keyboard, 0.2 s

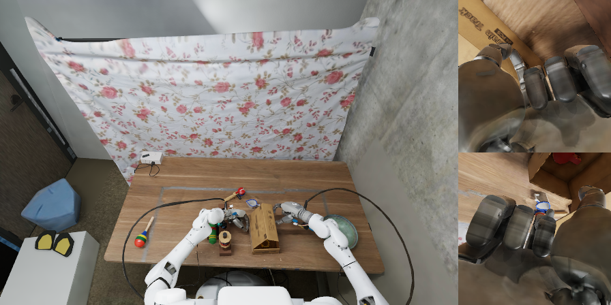R 253 1176 596, -41 91 -3, 1 -2 -100, 48, tips -63 -134 236, -59 -191 236, -29 -144 135, -8 -146 131, 11 -151 124. L 109 1282 576, 37 79 -50, 21 45 87, 0, tips -58 162 216, -61 168 218, -32 151 125, -12 153 123, 9 160 116. Camera 1332, 0 75 67, 100 0 0

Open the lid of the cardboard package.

R> a26 r21 l5 z2
